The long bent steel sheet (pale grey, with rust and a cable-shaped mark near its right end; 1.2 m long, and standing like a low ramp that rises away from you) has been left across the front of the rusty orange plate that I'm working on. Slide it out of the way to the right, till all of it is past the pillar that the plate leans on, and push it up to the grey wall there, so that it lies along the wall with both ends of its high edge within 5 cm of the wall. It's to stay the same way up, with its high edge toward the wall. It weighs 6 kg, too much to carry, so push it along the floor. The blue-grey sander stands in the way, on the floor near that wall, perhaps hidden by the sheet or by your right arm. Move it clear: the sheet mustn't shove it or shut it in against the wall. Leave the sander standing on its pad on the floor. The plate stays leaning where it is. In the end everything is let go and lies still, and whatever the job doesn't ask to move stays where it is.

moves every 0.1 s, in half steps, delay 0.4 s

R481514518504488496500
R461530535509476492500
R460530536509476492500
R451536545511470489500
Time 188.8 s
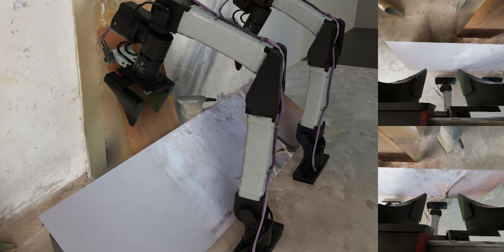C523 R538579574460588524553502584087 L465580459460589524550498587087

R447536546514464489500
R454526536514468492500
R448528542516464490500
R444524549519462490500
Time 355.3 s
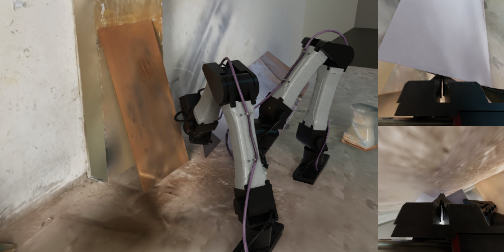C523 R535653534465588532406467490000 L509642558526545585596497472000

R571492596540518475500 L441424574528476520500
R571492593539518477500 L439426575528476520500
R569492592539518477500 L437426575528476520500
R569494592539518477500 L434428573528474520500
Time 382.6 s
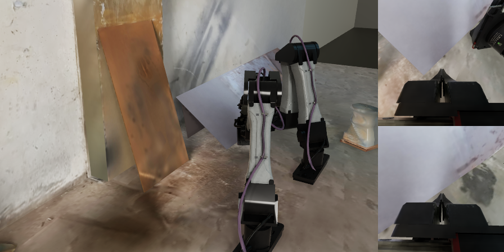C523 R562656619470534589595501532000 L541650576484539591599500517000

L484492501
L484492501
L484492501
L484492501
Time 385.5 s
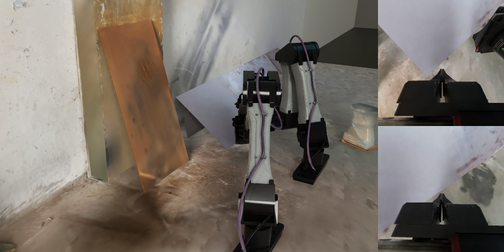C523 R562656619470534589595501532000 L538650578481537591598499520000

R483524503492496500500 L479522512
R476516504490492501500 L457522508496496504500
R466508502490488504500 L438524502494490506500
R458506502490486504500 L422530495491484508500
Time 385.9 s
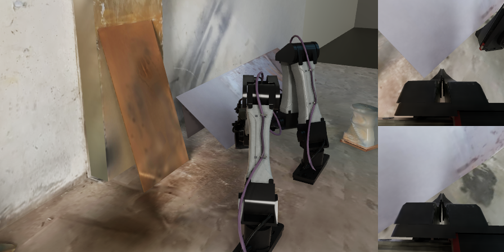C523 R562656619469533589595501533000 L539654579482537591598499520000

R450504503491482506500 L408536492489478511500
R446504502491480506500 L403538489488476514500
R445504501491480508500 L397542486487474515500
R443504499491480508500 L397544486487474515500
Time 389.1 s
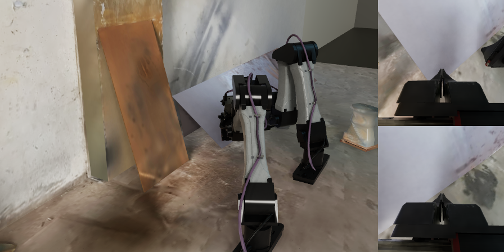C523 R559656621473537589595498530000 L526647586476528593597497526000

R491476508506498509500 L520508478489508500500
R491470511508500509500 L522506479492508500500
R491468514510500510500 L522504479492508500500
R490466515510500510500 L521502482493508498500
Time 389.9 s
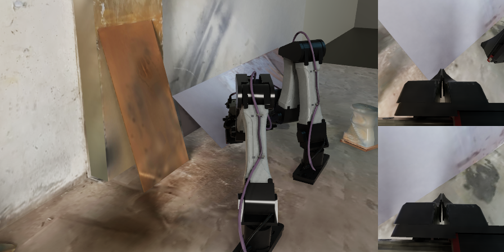C523 R560656616471543586595500532000 L530650582479535591597499523000

R491466517511500509500 L520500486494506500500
R491466517511500509500 L519500490496506499500
R491466517511500509500 L514504495
R491466517511500509500 L510508496
R491466517511500509500 L507506496
R491466517511500509500 L507506496
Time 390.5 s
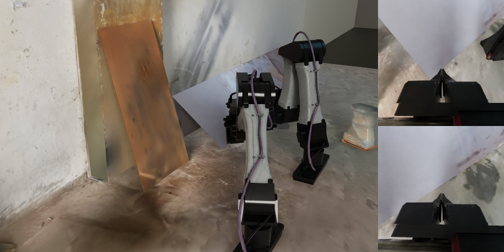C523 R560656616471543586595500532000 L531649581479536591597500522000

R493468515511500509500 L507506496
R493472515510500507500 L509504497
R496478513508500506500 L509504497
R496480513507500504500 L507504499
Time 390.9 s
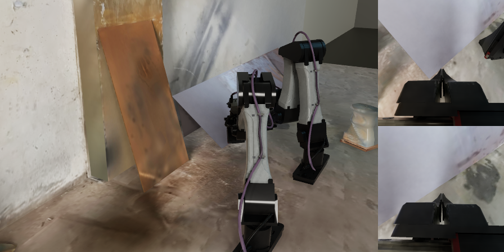C523 R560656616471542586595501532000 L531650580480537591598499522000

R497480514508500503500 L507504499
R498480513508500503500 L509504497
R498482513508500503500 L507504499
R498482513508500503500 L507502499
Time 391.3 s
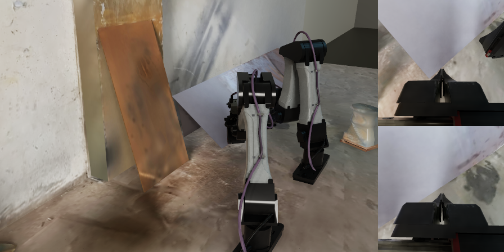C523 R559654617470540586595502532000 L531650580480537591598499522000

R497482511508500503500 L507502499
R497482511507500502500 L509504497
R497482511507500502500 L507502499
R497484511507500502500 L507502499
R497484511506500503500 L507502499
R497486511506500503500 L507502499
R497486511506500503500 L507502499
R498486510506502503500 L507502499
R498486510507502502500 L506502497
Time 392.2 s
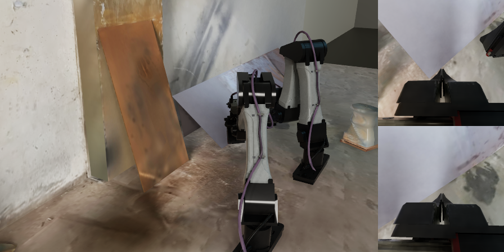C523 R559654617469540586595502533000 L531650580480537591598499522000

R500486511507502502500 L504502499
R500486511507502502500
R498486510507502502500
R500486511507502502500
R504460513507502502514 L502468487501500501514
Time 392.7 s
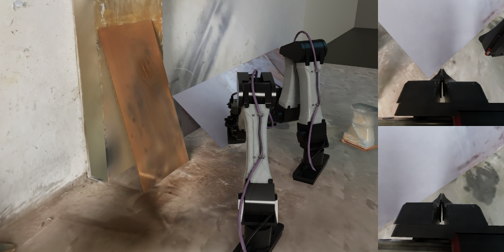C523 R559654617469540586595503533000 L532650580481538591598499521000

R510434513507502502509 L503438475501500501509
R515414513503502500517 L502412465499500501520
R517418509496502499508 L501400463497500500511
R517438503482500493529 L496414453490500498530
R517456497472500488523 L494438442480502500523
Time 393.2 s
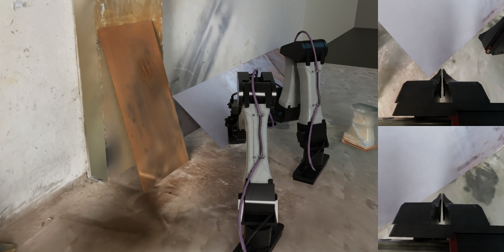C523 R560650618469537588595503532011 L532648578481539590598499520011

R517464495466502488537 L491456433475502500536
R517464492465502487524 L490460432472504500523
R519464488462504487537 L487460429470504498535
R520460489463504485523 L487458429470504498522
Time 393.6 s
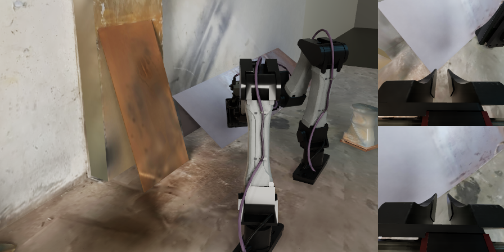C523 R562631621470533590595504530041 L533627573482536592598498520043

R517482486469502488514 L489478452476502498514
R516506482476502490500 L486492477483500500500
R513524479482502493500 L485504496489498500500
R509518486489500494500 L483508503494496500500
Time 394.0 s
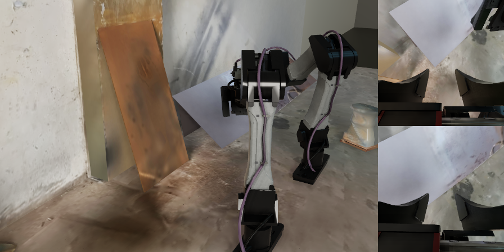C523 R563619623473543586596504529086 L534617562486545588599499516086

R506506494496500496500 L483498508
R504500499 L484494512
R506500500 L484494512
R506500500 L484494512
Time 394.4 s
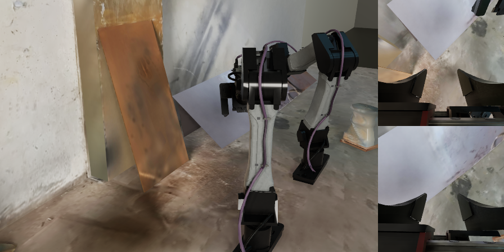C523 R564620621475551582596504527087 L534616558487552585599500515087

R504500499 L484494512
R504500499 L484494512
R504500499 L484494512
R504500499 L489498511
R506500500 L494506506
R506498500 L499510504
R504498501 L499510504
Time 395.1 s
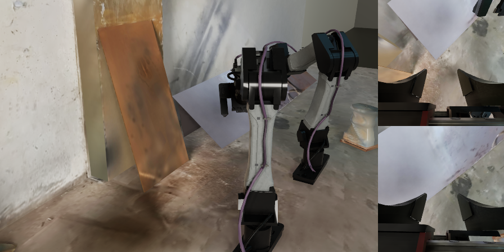C523 R564620620475552582596504527087 L533615559487551585599499516087

R503496503 L497512503
R501496501 L499512504
R503496503 L499510504
R503496503 L499510504
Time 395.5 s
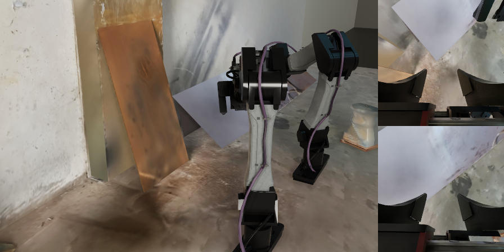C523 R565621620475553581596504527087 L532614559486550585599499516087

R503496503 L499510504
R503496503 L499510504
R503496503 L499512504
R501494501 L499512504
R501494501 L499514501
R500494503 L499514501
R500494503 L499514501
R500494503 L499514501
R500494503 L499514501
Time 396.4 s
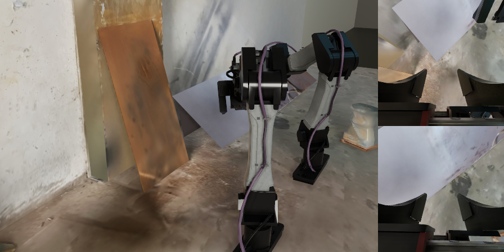C523 R565621620475553581596503527087 L532614559486550586599499516087

R500494503 L499512501
R500494503 L499508501
R500494503
R500494503
R500494503
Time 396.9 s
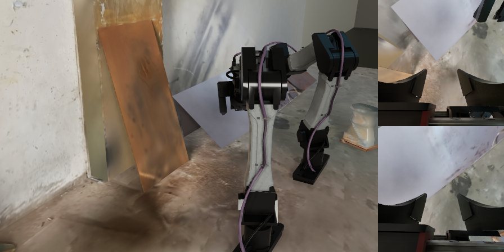C523 R565621620475553581596503528087 L532615559486551585599499516087

R500494503
R500494503
R500496503
hold
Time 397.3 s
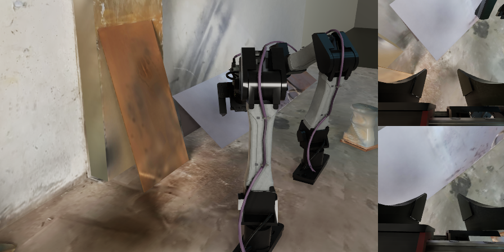C523 R565620620475553581596503528087 L532616559486551585599499516087

done
